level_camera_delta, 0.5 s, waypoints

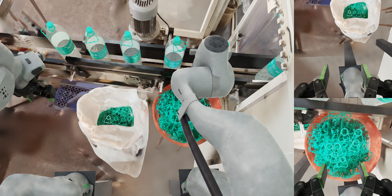R 222 831 363, 5 100 4, 100 -5 -3, 68. L -378 720 269, 0 100 0, 100 0 -3, 69. Camera 1084, 1 94 35, 100 -1 0

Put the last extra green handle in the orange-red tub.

R440401617501468500499 L500500500500500500499
